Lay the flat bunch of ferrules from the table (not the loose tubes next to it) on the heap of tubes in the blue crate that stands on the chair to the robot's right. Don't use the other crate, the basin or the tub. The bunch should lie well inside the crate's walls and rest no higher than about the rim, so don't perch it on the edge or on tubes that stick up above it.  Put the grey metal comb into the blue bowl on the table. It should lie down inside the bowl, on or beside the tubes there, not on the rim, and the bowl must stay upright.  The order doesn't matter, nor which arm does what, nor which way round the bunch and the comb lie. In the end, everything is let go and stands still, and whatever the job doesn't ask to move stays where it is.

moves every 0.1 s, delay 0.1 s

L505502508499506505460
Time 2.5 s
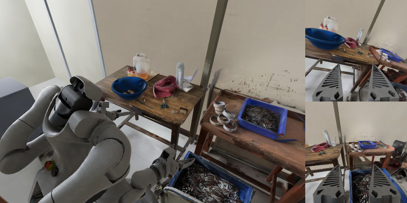C535 R548675385565534568572500431119e420627282 L457676475566535567575467443119e354629347

L510505517498512510460
L519499520500515511460e488562570
L521497521502515511483e490558584
L519499521504515513492
L518499521505514513500
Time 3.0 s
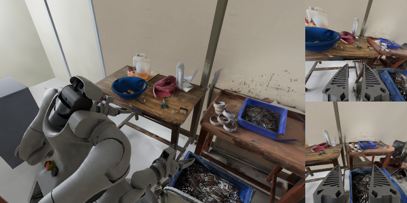C535 R548675385565534568572500431119e420627282 L460681483569549553568480430057e350650374

L516500521506513513500
L514501521507513514500e491498587
L512502521507512514500e479475587
L508503524509511515500
L507503523510511516500
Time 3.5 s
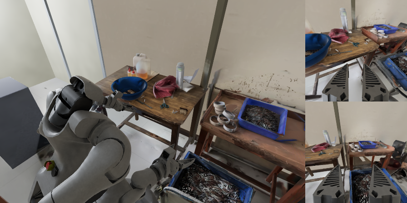C535 R548675385565534568572500431119e420627282 L467683492566561543553502415057e347653415

L509504519509511515500e497456568
L507504522509510515500
L508503520509510515500
L508501520510510515500e514452552
L507500522510510515500
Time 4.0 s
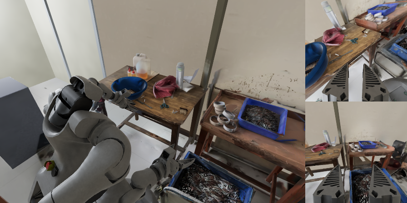C535 R548675385565534568572500431119e420627282 L472687500556572541533525409057e348634446

L508500521510510515500
L508498521510510515500
L507495523510509514500e529437536
L508493525509509514500e533447533
L508486532511509514500
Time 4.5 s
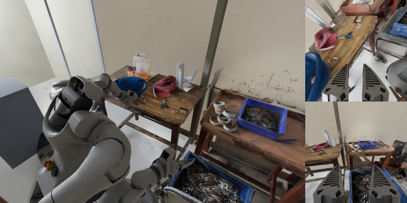C535 R548675385565534568572500431119e420627282 L474694505542581540506542409057e361611466

L513482532511509513500
L515481533511510514500e548450532
L515481536511512517500e556441531
L515480539512513520500e564432529
L514479542512515522500e571431525
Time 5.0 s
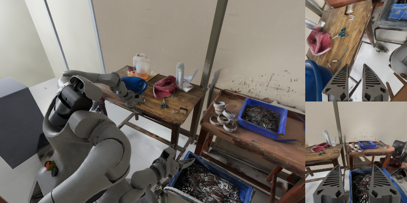C535 R548675385565534568572500431119e420627282 L476698508532586540487546412057e374600476

L512479546512517525500e577428519
L509477551513518527500e580425511
L508476552512518528500e581424502
L508474553510518526500e579428492
L512473549508517523500e571438485
